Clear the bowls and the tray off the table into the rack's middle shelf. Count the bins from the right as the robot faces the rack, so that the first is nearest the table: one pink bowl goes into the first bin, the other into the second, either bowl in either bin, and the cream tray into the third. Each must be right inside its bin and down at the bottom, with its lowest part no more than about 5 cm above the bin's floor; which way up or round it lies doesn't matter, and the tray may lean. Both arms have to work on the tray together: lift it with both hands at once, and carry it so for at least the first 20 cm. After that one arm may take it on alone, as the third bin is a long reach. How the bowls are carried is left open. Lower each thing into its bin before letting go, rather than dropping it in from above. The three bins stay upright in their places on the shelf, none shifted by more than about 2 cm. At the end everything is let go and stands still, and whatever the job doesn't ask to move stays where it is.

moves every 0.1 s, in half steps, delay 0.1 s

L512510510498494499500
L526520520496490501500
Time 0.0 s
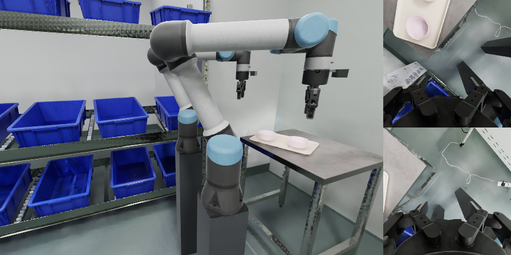C516 R606537413501600500455501411085 L576536533500600502455502411085

L551542539494478500490
L572560555489470501490
L598580573487460503480
L615596588483452501480
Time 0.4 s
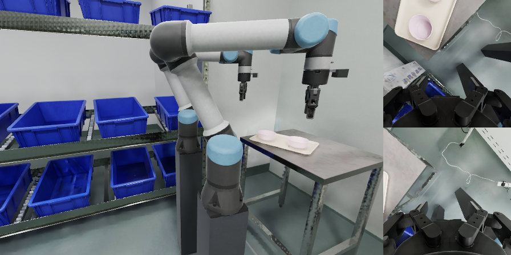C516 R606537413501600500455501411085 L581540537500600499462500407082

L628608598482446503476
L637614605481442503481
L640618610481440503476
L642620610481440503480
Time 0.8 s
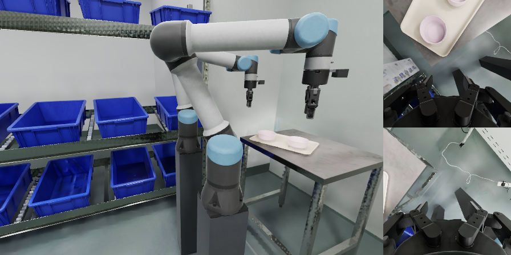C516 R606537413501600500455501411085 L596552548500600492482492402063

L640626608481442503476
L637630603481446503480
L621628586485456502485
L605626571487464501490
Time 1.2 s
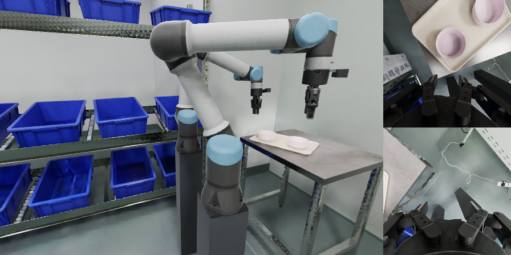C516 R606537413501600500455501411085 L613566560502599485506485401043

L580608549491476502500
L557590533496484501500
L536562518498492501500
L520540510
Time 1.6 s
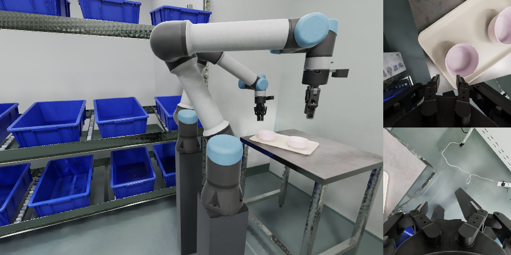C516 R606537413501600500455501411085 L624580568504598481518481404036

L511522505
L503512503
L501508502
L499504502
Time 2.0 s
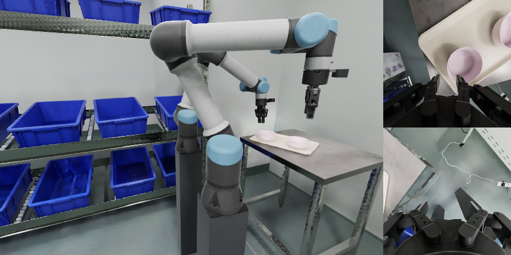C516 R606537413501600500455501411085 L626582568504598481519481404036

hold
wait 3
L503518497
L508536494
L511562491
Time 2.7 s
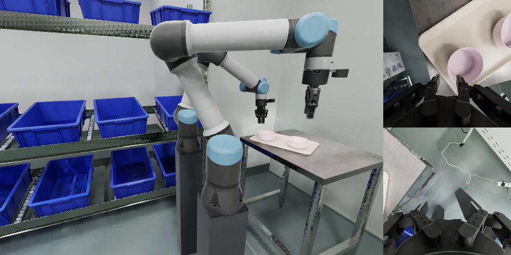C516 R606537413501600500455501411085 L626583568504598481519480404036

L513584485498498499500
L509590484
L507588483
L502572484
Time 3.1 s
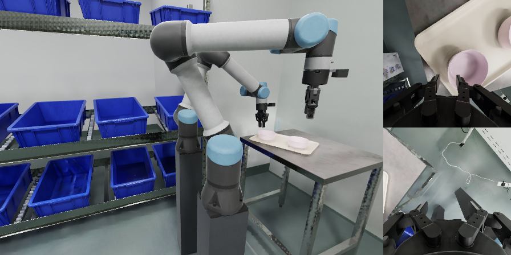C516 R606537413501600500455501411085 L628592567504598480520480404036

L500558485
L499540489500500500464
L498526491500500500464
L498516493500500500464
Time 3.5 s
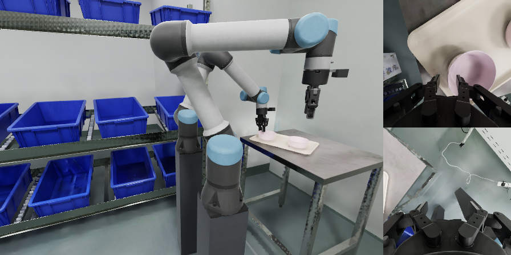C516 R606537413501600500455501411085 L628599566505598480520480404036

L497510495
L497508495499502502473
L497506495499502502489
L492490498501502502495
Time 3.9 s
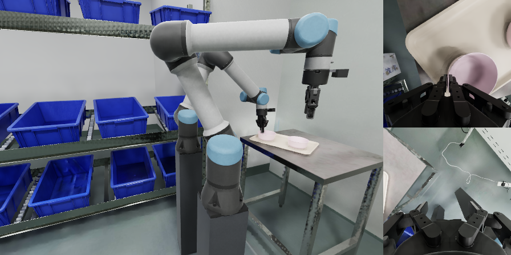C516 R606537413501600500455501411085 L628599566505598480520479404005

L488474499501500502495
L481446501501500502495
L477420502
L478412504
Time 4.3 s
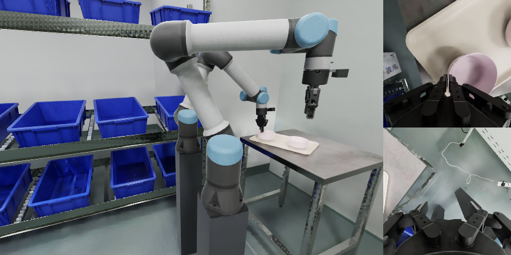C516 R606537413501600500455501411085 L627597565504598480520480404005

L478412504
L484432504
L491452504
L495470503
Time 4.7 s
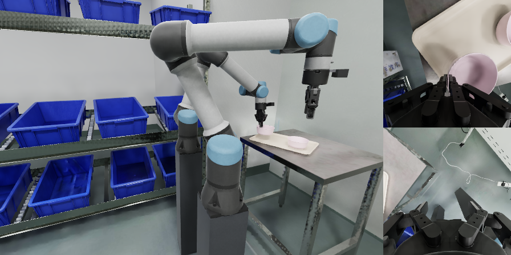C516 R606537413501600500455501411085 L625588566503598480520480404005

L498482501
L499488502
L499490502
L501492502
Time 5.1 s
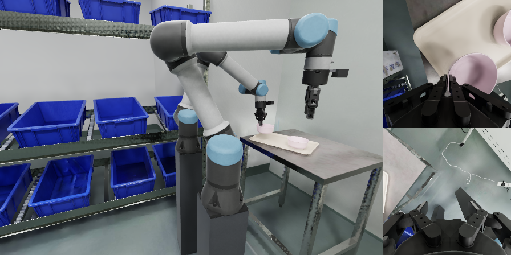C516 R606537413501600500455501411085 L624586566503598480520480404005

L501494502
hold
hold
hold
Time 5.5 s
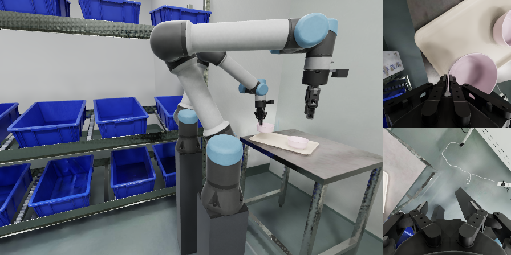C516 R606537413501600500455501411085 L624585566504598481520480404005

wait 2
L481492501500496500495
L462482502500492500495
L422462505500484500495
L390446507500478500495
L352430511500470500495
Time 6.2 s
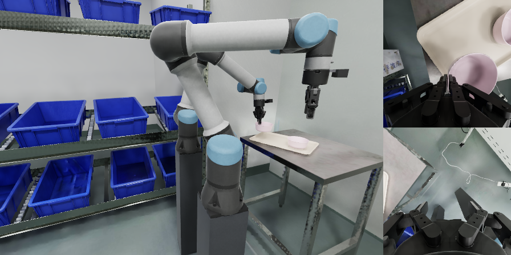C516 R606537413501600500455501411085 L620582566505598481523480405005

L325420511500462500495
L304418512499456502495
L291418512499452502495
L283426512499446502495
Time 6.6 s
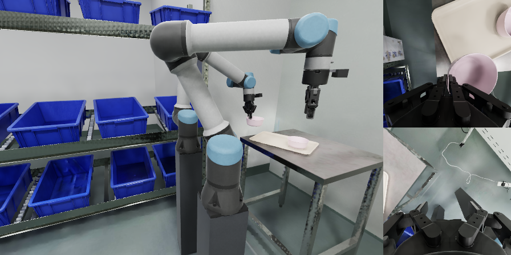C516 R606537413501600500455501411085 L601572568508598482536480409005

L278432513498444501495
L276442514498440499495
L274450514498436499495
L272460515500434500495
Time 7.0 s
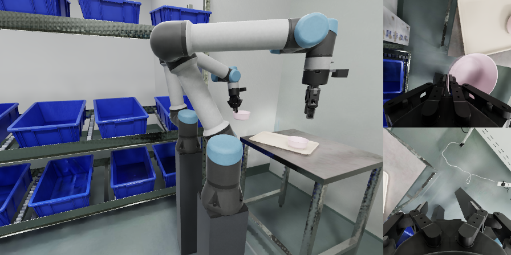C516 R606537413501600500455501411085 L576563570512598484556480419005

L270468515499430502495
L271474525499430502495
L271480534501428502495
L277480554502430501495
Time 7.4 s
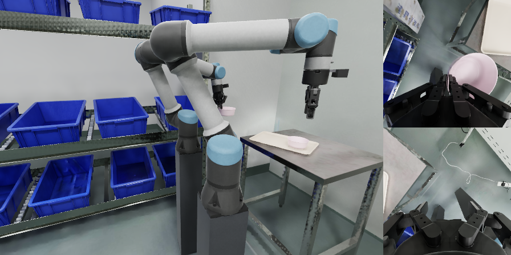C516 R606537413501600500455501411085 L548558573516598488576480438005

L283482572504430501495
L295480594506434502495
L302480613508438502495
L317476636510444501495
